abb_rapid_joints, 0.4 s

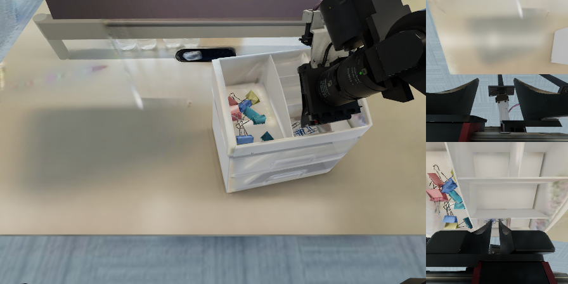R joints 23 88 82 -56 7 11, 322 -191 188, 47 7 -88, 17 -99 1, 17. L joints 11 85 111 -88 6 10, 269 352 312, 47 -1 -88, -1 -100 1, 87. Camera 53 -4 550, 52 -1 -85, -1 -100 0
T_ROB_R: MoveAbsJ [22.7,87.8,82.2,-56.4,6.5,11.1], vmax, fine, tool0;
T_ROB_R: g_MoveTo 16.5;
T_ROB_L: MoveAbsJ [11.2,85.0,111.0,-88.4,5.9,10.0], vmax, fine, tool0;
T_ROB_L: g_MoveTo 87.0;

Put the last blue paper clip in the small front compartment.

T_ROB_R: MoveAbsJ [22.8,86.3,82.1,-56.3,6.3,10.8], vmax, fine, tool0;
T_ROB_R: g_MoveTo 15.3;
